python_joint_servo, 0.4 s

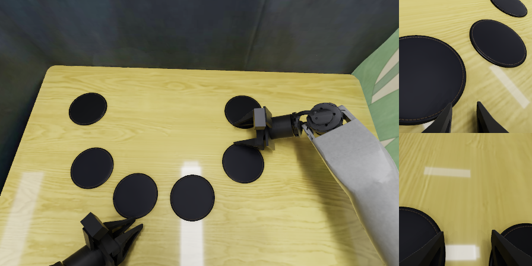R joints -6 -39 22 83 -6 11 68, 499 -210 20, 7 85 -53, 99 0 13, 49. L joints -42 19 -16 -121 8 22 17, 265 48 18, 58 -61 -53, -58 -77 26, 26. Camera 274 -106 547, 40 0 -92, 0 -100 0
right.servo_j([-0.103, -0.684, 0.380, 1.444, -0.097, 0.196, 1.191])
right.gripper.move(0.049)
left.servo_j([-0.736, 0.330, -0.271, -2.108, 0.139, 0.377, 0.304])
left.gripper.move(0.026)

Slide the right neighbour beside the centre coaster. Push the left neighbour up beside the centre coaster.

right.servo_j([-0.012, -0.728, 0.359, 1.528, -0.099, 0.169, 1.162])
right.gripper.move(0.050)
left.servo_j([-0.719, 0.360, -0.243, -2.131, 0.195, 0.415, 0.288])
